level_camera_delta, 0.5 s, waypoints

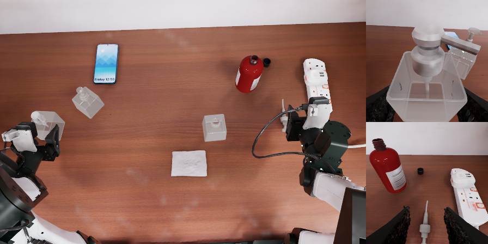R 314 779 368, -5 35 93, 100 1 5, 41. L -409 824 330, 10 29 95, 99 -6 -9, 62. Camera 899, -1 92 39, 100 1 0

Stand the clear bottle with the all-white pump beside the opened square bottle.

R500500500500500500501 L713489500506575503489
